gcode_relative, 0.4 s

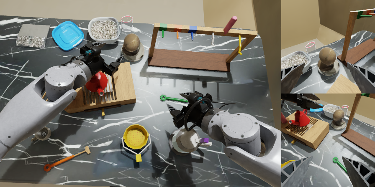R 355 -134 196, 55 48 -68, 64 -77 -2, 57. L 543 88 162, 74 -52 -43, -58 -82 -1, 82. Camera 164 3 854, 30 -3 -95, 3 -100 4

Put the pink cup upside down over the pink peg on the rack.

T1 G91 G1 X4.4 Y45.8 Z2.5 A-1.3 B1.0 C7.3 S56.5
T2 G91 G1 X-27.4 Y34.3 Z10.8 A-2.6 B-3.9 C-5.7 S82.6
